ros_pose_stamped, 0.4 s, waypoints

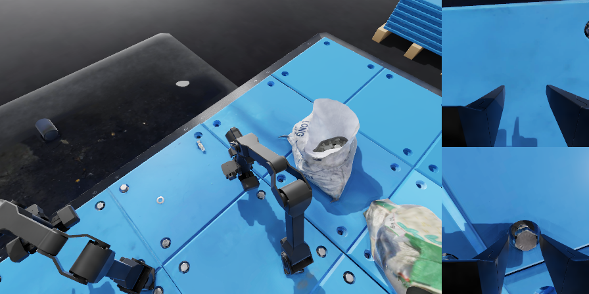R 344 -129 19, 2 0 -100, 97 23 2, 33. L 137 508 126, 5 10 -99, 59 -81 -6, 44. Camera -101 -13 944, 54 -4 -84, -10 -99 -2
right_pose: {position: {x: 0.3437, y: -0.1293, z: 0.0194}, orientation: {x: 0.622, y: 0.783, z: 0.006, w: 0.010}}
right_gripper: {position: 0.0330}
left_pose: {position: {x: 0.1367, y: 0.5080, z: 0.1262}, orientation: {x: -0.949, y: -0.309, z: -0.038, w: 0.042}}
left_gripper: {position: 0.0438}

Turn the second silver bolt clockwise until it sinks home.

right_pose: {position: {x: 0.3433, y: -0.1304, z: 0.0195}, orientation: {x: 0.615, y: 0.788, z: 0.004, w: 0.011}}
right_gripper: {position: 0.0183}
left_pose: {position: {x: 0.1363, y: 0.5082, z: 0.1258}, orientation: {x: -0.950, y: -0.306, z: -0.037, w: 0.044}}
left_gripper: {position: 0.0437}
